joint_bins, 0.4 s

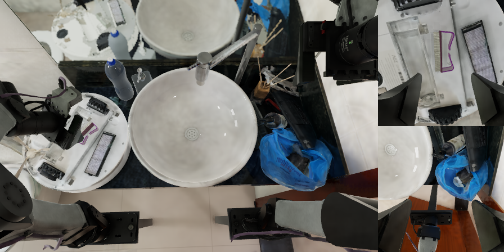R joints -12 87 109 -88 -4 -11, 272 -280 427, 42 -1 -91, 0 -100 1, 87. L joints 32 93 52 -38 30 68, 276 335 161, 40 -34 -85, -63 -78 1, 74. Camera 20 0 811, 37 -3 -93, -3 -100 2

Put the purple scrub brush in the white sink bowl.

128 128 128 128 128 128 255 123 142 119 154 127 123 213
